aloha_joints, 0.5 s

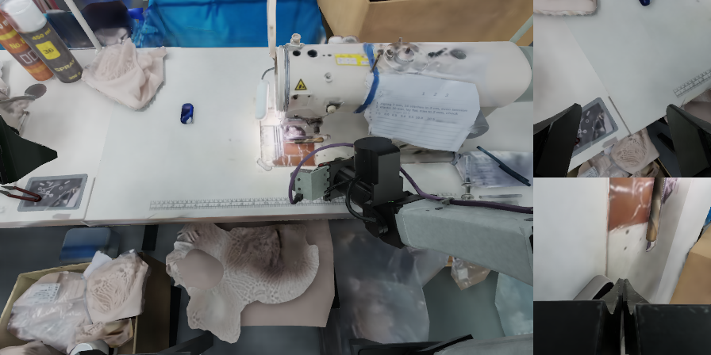R joints 14 99 35 24 -5 -86, 405 -166 26, 73 28 -63, 63 8 77, 0. L joints 37 93 83 -51 50 53, 356 383 204, 71 -42 -57, -50 -87 2, 87. Camera 99 16 569, 44 -3 -90, -3 -100 1
[0.653, 1.620, 1.441, -0.896, 0.869, 0.934, 1.00, 0.249, 1.731, 0.619, 0.427, -0.087, -1.493, 0.00]

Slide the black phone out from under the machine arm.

[0.653, 1.620, 1.441, -0.896, 0.869, 0.934, 1.00, 0.285, 1.655, 0.578, 0.278, -0.051, -1.448, 0.01]
